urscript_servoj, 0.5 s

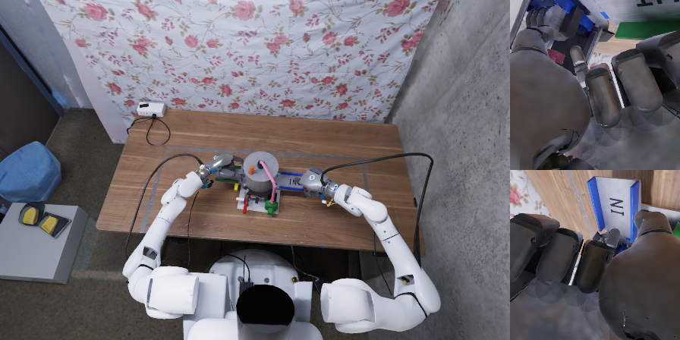R joints -60 -62 1 -122 -45 31 27, 485 -176 169, 36 -7 -93, -75 -61 -24, 25, tips -58 -146 228, -56 -179 230, -21 -142 134, -1 -145 130, 17 -145 120. L joints 45 37 20 -88 7 -18 -20, 561 78 144, -7 -70 -71, 100 -9 0, 24, tips -75 151 215, -76 185 216, -35 150 115, -15 151 116, 7 157 113. Camera -93 26 1264, 51 0 -86, 5 -100 2
servoj([-1.0557, -1.0792, 0.0129, -2.1316, -0.7907, 0.5448, 0.4674]) # right
rq_move(187) # right
set_thumb([-0.058, -0.146, 0.228]) # right
set_index([-0.056, -0.179, 0.230]) # right
set_middle([-0.021, -0.142, 0.134]) # right
set_ring([-0.001, -0.145, 0.130]) # right
set_little([0.017, -0.145, 0.120]) # right
servoj([0.7832, 0.6396, 0.3526, -1.5351, 0.1266, -0.3058, -0.3434]) # left
rq_move(191) # left
set_thumb([-0.075, 0.151, 0.215]) # left
set_index([-0.076, 0.185, 0.216]) # left
set_middle([-0.035, 0.150, 0.115]) # left
set_ring([-0.015, 0.151, 0.116]) # left
set_little([0.007, 0.157, 0.113]) # left

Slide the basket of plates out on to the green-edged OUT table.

rq_move(180) # right
set_thumb([-0.057, -0.147, 0.228]) # right
servoj([0.7400, 0.5967, 0.3952, -1.4466, 0.1642, -0.3546, -0.3177]) # left
rq_move(187) # left
